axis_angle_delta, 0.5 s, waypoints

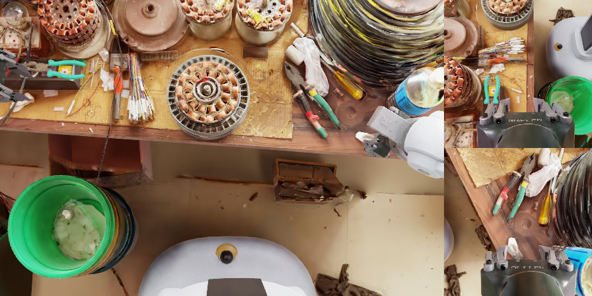R 385 -309 490, 32 5 -95, 81 -53 25, 59. L 453 386 597, -1 -31 -95, -100 5 0, 44. Camera 142 16 1583, 19 0 -98, -2 -100 0

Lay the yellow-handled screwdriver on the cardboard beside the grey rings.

right position: 8.4 1.3 -0.5; rotation: 0.10 0.12 -0.99 10.9; gripper: 6.1
left position: 0.0 0.0 0.0; rotation: 0.74 0.44 0.51 0.1; gripper: 4.5
